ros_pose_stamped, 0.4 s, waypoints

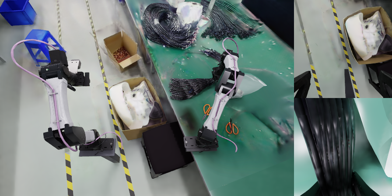R 447 -501 36, -1 -3 -100, -98 -19 1, 28. L 269 358 308, 44 1 -90, 3 -100 0, 90. Camera -195 13 990, 47 -1 -88, -2 -100 0
right_pose: {position: {x: 0.4473, y: -0.5010, z: 0.0357}, orientation: {x: 0.770, y: -0.638, z: 0.006, w: 0.012}}
right_gripper: {position: 0.0277}
left_pose: {position: {x: 0.2689, y: 0.3576, z: 0.3080}, orientation: {x: -0.974, y: -0.014, z: -0.225, w: 0.003}}
left_gripper: {position: 0.0896}

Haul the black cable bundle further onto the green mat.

right_pose: {position: {x: 0.4663, y: -0.5224, z: 0.0467}, orientation: {x: 0.758, y: -0.650, z: 0.046, w: 0.007}}
right_gripper: {position: 0.0000}
left_pose: {position: {x: 0.2690, y: 0.3576, z: 0.3081}, orientation: {x: -0.974, y: -0.014, z: -0.225, w: 0.003}}
